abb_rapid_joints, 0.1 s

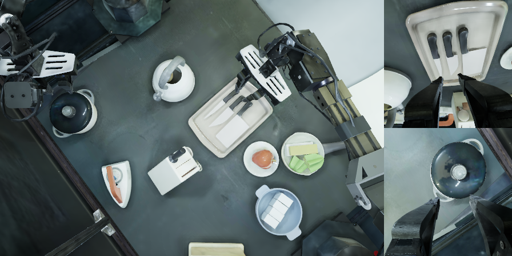R joints -68 -14 32 12 55 -36, 288 -306 152, 19 27 -95, 81 -59 0, 39. L joints -17 38 -27 20 85 71, -69 -37 89, 36 0 -93, 2 100 0, 19. Camera 148 21 766, -8 -10 -99, -78 62 0
T_ROB_R: MoveAbsJ [-67.9,-14.1,32.3,12.4,55.4,-35.9], vmax, fine, tool0;
T_ROB_R: g_MoveTo 38.7;
T_ROB_L: MoveAbsJ [-16.8,38.1,-27.4,20.0,85.2,71.1], vmax, fine, tool0;
T_ROB_L: g_MoveTo 19.1;

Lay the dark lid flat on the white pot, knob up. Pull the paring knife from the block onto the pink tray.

T_ROB_R: MoveAbsJ [-68.3,-14.3,31.7,12.3,55.5,-35.6], vmax, fine, tool0;
T_ROB_L: g_MoveTo 18.3;
